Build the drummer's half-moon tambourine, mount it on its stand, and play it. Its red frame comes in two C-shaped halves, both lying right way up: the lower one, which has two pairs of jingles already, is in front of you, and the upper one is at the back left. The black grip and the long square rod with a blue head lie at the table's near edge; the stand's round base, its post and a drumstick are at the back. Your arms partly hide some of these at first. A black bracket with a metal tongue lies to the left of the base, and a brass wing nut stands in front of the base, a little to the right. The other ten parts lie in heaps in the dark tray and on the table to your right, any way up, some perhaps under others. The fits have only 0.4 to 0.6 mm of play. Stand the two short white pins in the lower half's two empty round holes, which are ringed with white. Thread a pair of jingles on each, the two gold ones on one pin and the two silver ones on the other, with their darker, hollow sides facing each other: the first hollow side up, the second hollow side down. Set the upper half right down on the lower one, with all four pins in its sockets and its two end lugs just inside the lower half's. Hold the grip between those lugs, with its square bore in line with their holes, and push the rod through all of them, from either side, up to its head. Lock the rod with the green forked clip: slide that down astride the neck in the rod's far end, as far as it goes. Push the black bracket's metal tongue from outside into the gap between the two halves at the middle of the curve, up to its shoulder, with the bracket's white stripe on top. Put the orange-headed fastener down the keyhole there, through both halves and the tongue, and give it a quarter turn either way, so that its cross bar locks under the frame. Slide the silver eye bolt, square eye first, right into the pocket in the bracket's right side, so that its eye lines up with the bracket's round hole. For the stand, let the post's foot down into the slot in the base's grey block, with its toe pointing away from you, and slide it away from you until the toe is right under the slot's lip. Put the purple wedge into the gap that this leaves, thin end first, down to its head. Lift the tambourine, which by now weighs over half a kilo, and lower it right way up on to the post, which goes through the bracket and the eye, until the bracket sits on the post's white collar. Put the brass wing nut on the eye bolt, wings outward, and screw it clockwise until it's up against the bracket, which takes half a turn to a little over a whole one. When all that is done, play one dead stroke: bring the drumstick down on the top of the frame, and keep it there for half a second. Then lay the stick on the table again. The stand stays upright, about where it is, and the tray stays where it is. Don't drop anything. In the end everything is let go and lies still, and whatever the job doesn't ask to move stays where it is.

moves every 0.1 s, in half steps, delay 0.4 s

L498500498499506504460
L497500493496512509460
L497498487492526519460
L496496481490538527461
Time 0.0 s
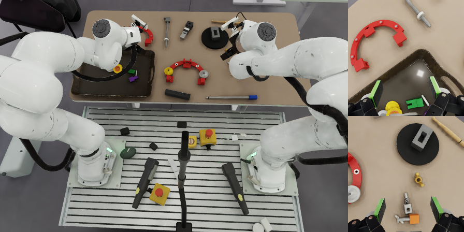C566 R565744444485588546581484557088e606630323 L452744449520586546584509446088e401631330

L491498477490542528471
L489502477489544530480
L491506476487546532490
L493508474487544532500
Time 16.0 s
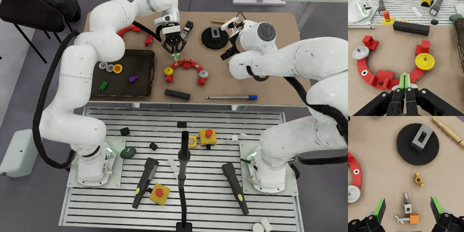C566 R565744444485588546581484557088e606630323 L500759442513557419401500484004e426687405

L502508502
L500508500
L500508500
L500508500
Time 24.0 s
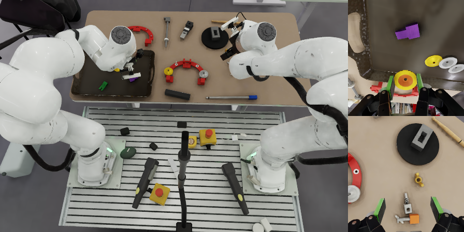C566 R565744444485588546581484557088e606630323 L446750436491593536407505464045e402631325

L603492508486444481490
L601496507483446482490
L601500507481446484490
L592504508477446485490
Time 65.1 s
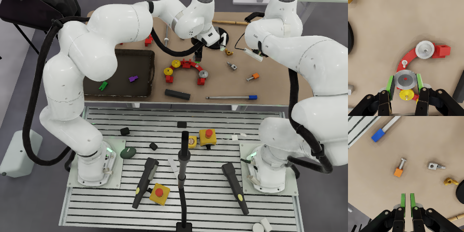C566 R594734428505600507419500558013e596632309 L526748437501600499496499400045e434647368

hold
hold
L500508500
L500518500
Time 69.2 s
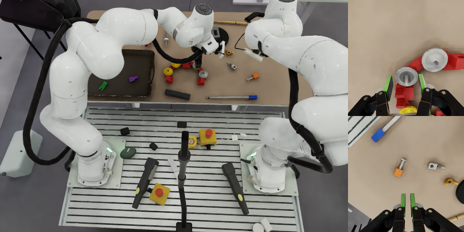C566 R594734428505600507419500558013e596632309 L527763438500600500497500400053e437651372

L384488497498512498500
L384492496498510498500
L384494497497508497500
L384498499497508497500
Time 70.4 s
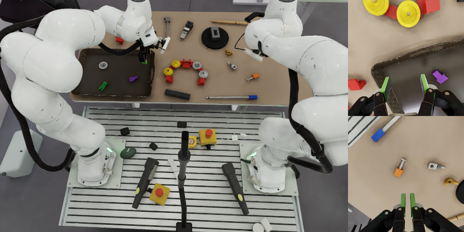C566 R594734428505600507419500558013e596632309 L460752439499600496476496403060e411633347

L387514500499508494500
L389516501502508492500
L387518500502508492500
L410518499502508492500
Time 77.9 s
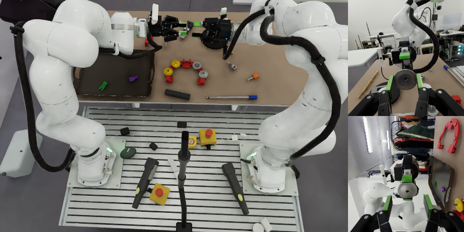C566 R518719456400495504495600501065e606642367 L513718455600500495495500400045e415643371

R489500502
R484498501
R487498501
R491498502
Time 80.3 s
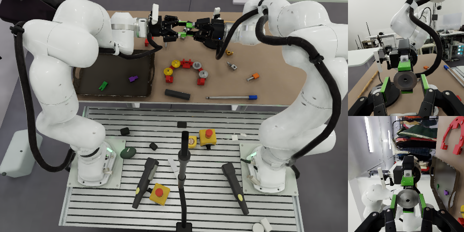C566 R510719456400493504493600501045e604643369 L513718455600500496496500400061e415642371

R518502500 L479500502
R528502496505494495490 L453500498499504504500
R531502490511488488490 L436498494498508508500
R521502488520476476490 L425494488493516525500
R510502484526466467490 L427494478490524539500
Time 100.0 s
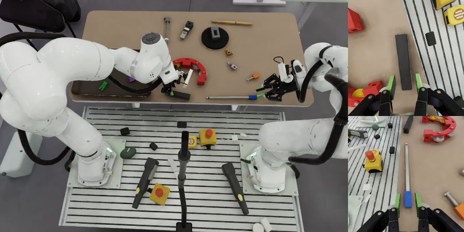C566 R595756393419559500500499600032e619632313 L495758397520598495475501403042e409631332

hold
R498512500 L500510500
R496522501 L502522500
R491530502 L502528500
R493528503 L502524500
R496522501 L502516500
R496518501 L502514500
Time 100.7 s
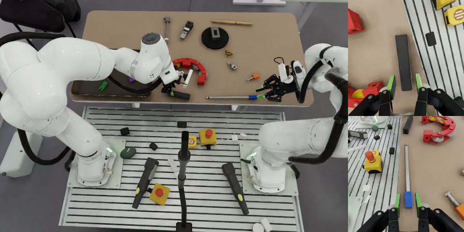C566 R594757392419559501500500600032e619631314 L496759397520598495475501403042e409631333

R496514501 L502512498
R496514501 L500512498
R498516502 L500510498
R498516502 L502512500
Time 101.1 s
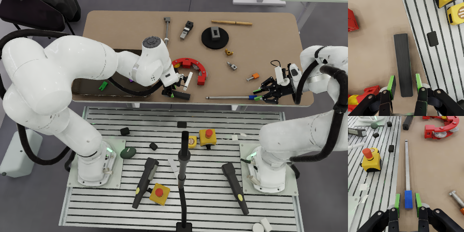C566 R593762393419559500500500600032e619631320 L496763397520598495475501403042e412632336

R498512502 L502508500
R500504502
hold
R502502502500500498468 L500498498500500500460
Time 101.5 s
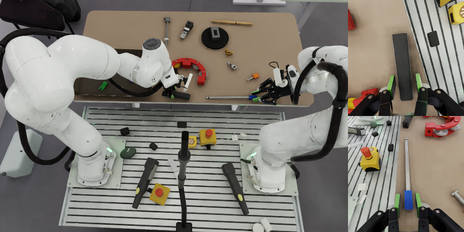C566 R592765392419559500500500600032e619631323 L496766397520598495475501403042e413632338

R502502502500500498468 L500500498500500500460
R500500500500500500471 L500500500500500500461
R500500500500500500481 L500500500500500500471
R500500500500500500484 L500500500500500500473
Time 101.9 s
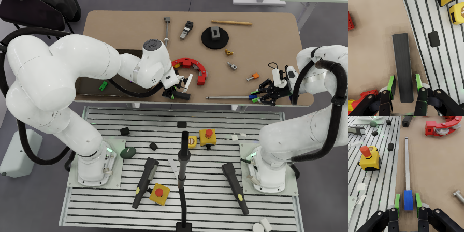C566 R592766393419559500500500600031e619631325 L496767397521598495475501403040e413632338

R500500500500500500484 L500500500500500500473
R500500500500500500484 L500500500500500500473
hold
R502486500 L500480500
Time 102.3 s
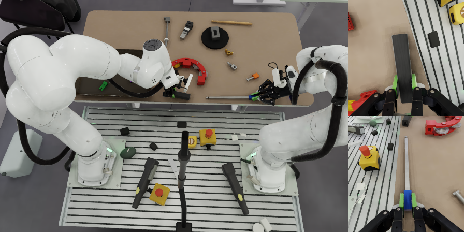C566 R592766393419559500500500600017e619631324 L496767397521598495475501403027e413632338

R502472500 L500462502
R528462512500504500490 L504428511498498500490
R555468522500508500490 L508408520498494502490
R535492548500508502490 L514400532498492502490
R495510569499508504490 L515404534500492502490
R464524564 L524452550500490500490
R466520546500504500490 L531494564500488502490
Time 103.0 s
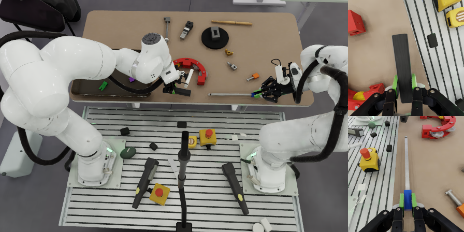C566 R596761395420559503503499600017e619631321 L497756399522598495476500403027e410632333

R484502519 L529556557500488502490
R497500505 L523584544502490502490
L512570521
L509540514502496500490
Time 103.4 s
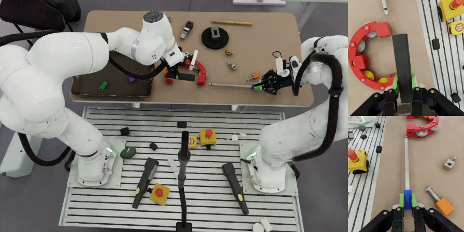C566 R595762406419558506508500600017e618631332 L501740407522597496483500401027e408632332

L504510509
L499504504
L500500502
hold
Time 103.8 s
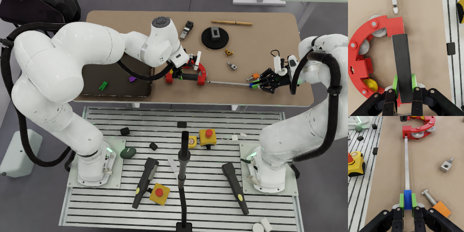C566 R593762408419558508509500600017e617631333 L505754414522598498489500401027e416633344

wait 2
L500504502501500504490
L500508502500500508490
L500508502499500506490
L502506502
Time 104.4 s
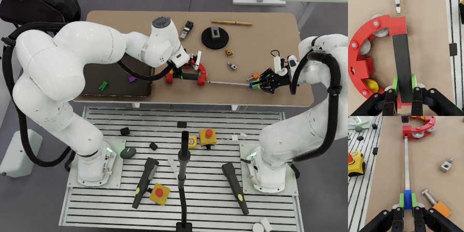C566 R593762408419558508509500600017e617631333 L506755415522598498490500401027e417634346

L500504500
L502504498
L504506499
L504506499
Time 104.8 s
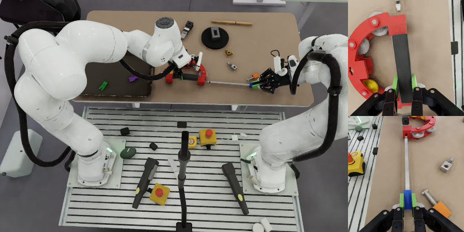C566 R593762408419558508509500600017e617631333 L506756415518598498490500400027e418634347

L502510500
L502512500
L502518500501500496490
L500520500
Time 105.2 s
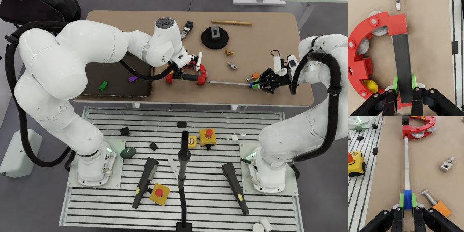C566 R593762408419558508509500600017e617631333 L506757415518598498490500400026e418634347

L500518498
L502514500
L502514500498500498490
L502516500
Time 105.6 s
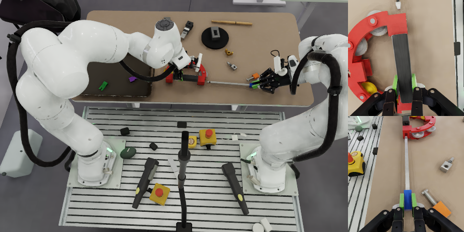C566 R593762408419558508509500600017e617631333 L506759416519598498490500400026e419635348

L500512500
L500508500
L500506500
L500506500
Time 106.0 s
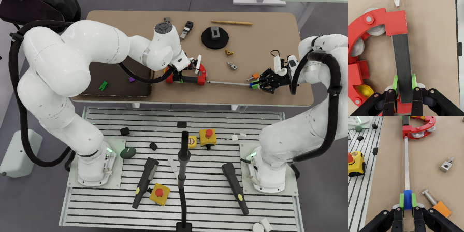C566 R593762408419558508509500600017e617631333 L506762415520598498490500400026e420635349

L502504500
hold
hold
R496500499 L500502500501502496490
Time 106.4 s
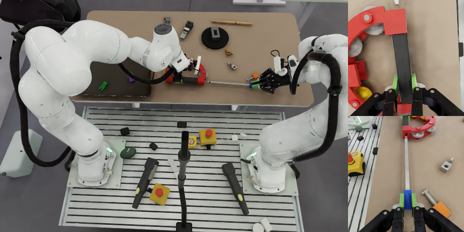C566 R593762408419558508509500600017e617631333 L506764415520598498490500400026e420635350

R492500500
R487500501
R483500502
R481500502
R483500502
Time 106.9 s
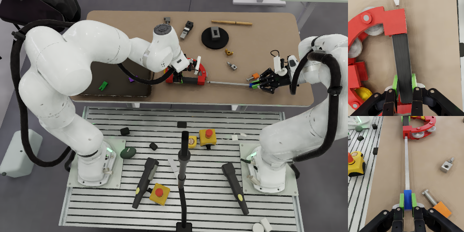C566 R593762408419558507509500600017e617631333 L506764416522598498490500401026e420635351

R483500504
R479500504
R475500503
R471500502
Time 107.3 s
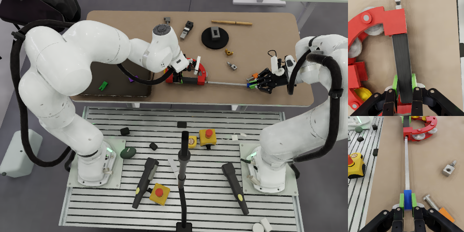C566 R590762408419558507509500600017e617631332 L506764415522598498490500401026e420635350

R469500503
R469502503
R462502506
R454500506
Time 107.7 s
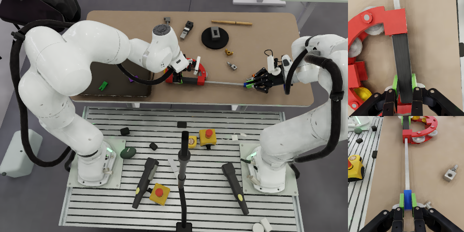C566 R586762408419558507509500600017e617631331 L506764415522598498490500401026e420635350

R439500507
R435502506
R433502508
R433502508
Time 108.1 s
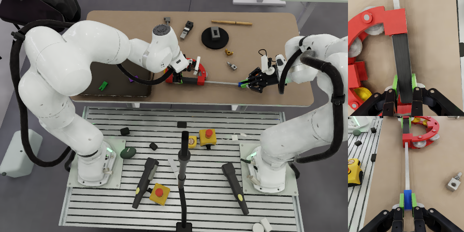C566 R578762409419558507509500600017e616631331 L506764415522598498489501401026e420635350

R433502508
R435502508
R441502510
R447502509
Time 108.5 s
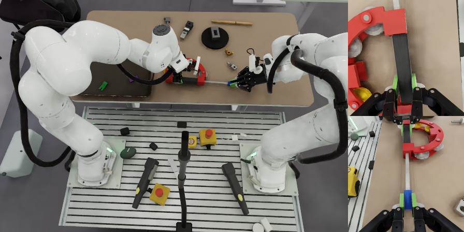C566 R567762410419558507509500600017e614630332 L506764415522598498489501401026e420635350

R456502507
R460502506
R464502507
R466502505
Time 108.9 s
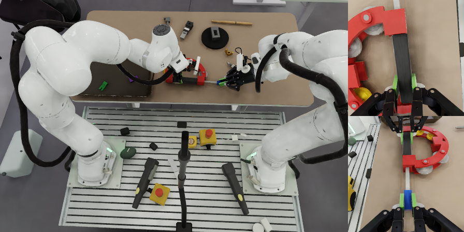C566 R552762411419558507509500600017e610630334 L506764415522598498489501401026e420635350

R472502504
R479500504
R483500504
R483502504
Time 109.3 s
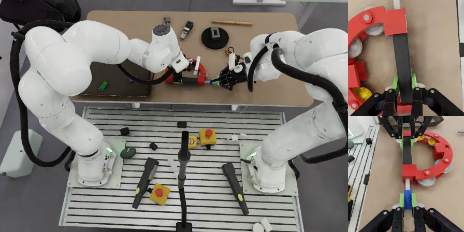C566 R545762412419558507509500600017e608631336 L506764415522598498489501401026e420635350

R485502505
R485502503
R485500503
R487500503
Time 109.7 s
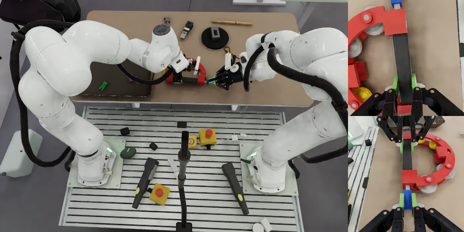C566 R541762412419558507509500600017e606631337 L506764415522598498489501401026e420635350

R491502504
R495502503
R495500503
R495500503
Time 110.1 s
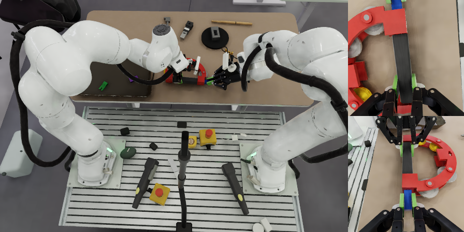C566 R538762413419558508509500600017e605631337 L506764415522598498489501401026e420635350

R495500503
R496500501
R496500501
hold
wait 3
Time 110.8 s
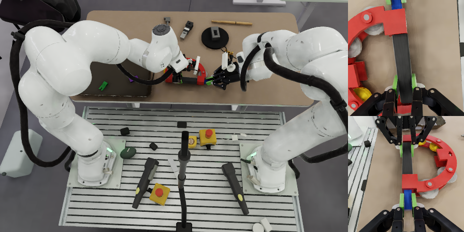C566 R538763413419558508509500600017e605631338 L505764416522598498490500401026e420635350

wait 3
R498500502500500502514 L502498498498500500514
R498500502500500502508 L502498498498500500512
R498498500500500502508 L502498498498500500512
R502502498 L496502501500500500505
R503502497 L493504505
hold
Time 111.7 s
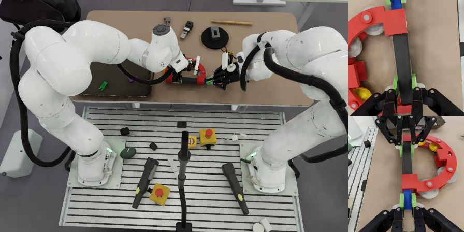C566 R537762413419558508509500600020e605631338 L506764415522598498490500401030e420635350

hold
hold
hold
hold
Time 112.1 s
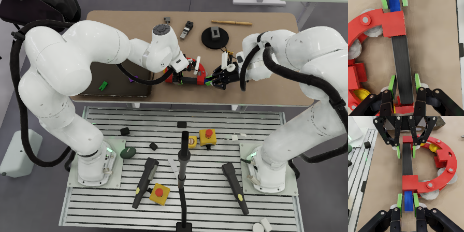C566 R537763413418557507509500600024e605631338 L506764415522597498489500401038e420635350

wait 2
R510488500 L500486500
R521478498 L500472500
R541460501488504497500 L478450497497492505500
R551452501474506496500 L458440497494484509500
R557444510459508491500 L420444499492472517500
R560448515448512485500 L398458498491464521500
R563452520446516476500 L384472497493464523500
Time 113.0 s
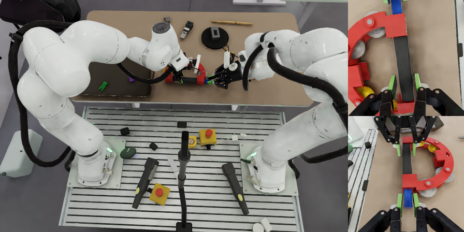C566 R539760413419557508509500600024e607631336 L506762416523597498489501401038e419635349

R566454518451518473500 L386476496491466521500
R570458517456524468500 L386484496491466521500
R568462517459526463500 L385488500492468519500
R564468518466528460500 L384496497494468519500
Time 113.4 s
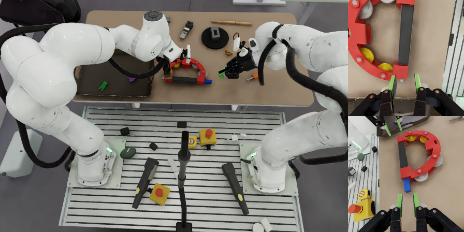C566 R553749416424565496521531593024e613630327 L488750416512599495513494401038e411632338

R562472517470532461500 L384500497494468519500
R562476517476536460500 L384504497492468519500
R558478515478538458500 L386508498492468519500
R550482515483540457500 L386514498492468519500
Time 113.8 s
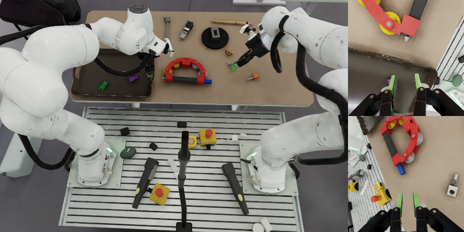C566 R567740420440579486547549573024e613630324 L464747415500599490539491408038e406631331

R548488512487540458500 L386520496491468521500
R547492512492542459500 L389528494491464521500
R543494511497544458500 L392536497491464523500
R536498512500544461500 L418534499492470519500
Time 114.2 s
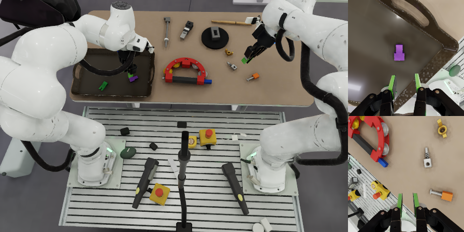C566 R579736423458590485575543550024e612630322 L443749415491598483559491420038e404631328

R530500511502542464500 L440526501495478515500
R523502507501528476500 L473510502498490508500
R514500503501516484500 L490500500
R505500503501508494500
